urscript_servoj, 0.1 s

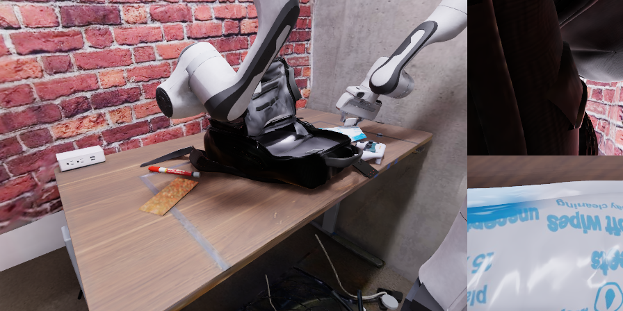R joints 124 -33 -143 -137 -12 176 -121, 530 -366 79, 31 19 -93, 41 86 31, 58. L joints 0 31 20 -111 -92 78 -6, 606 216 271, 20 -98 0, 96 19 -20, 13. Camera 36 715 377, 71 -58 -40, -63 -77 0
servoj([2.1582, -0.5676, -2.4966, -2.3871, -0.2180, 3.0647, -2.1169]) # right
rq_move(64) # right
servoj([-0.0016, 0.5436, 0.3429, -1.9342, -1.6046, 1.3664, -0.0980]) # left
rq_move(213) # left

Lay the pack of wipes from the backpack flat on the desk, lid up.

servoj([2.1543, -0.5599, -2.4956, -2.3921, -0.2180, 3.0641, -2.1161]) # right
rq_move(85) # right
rq_move(221) # left
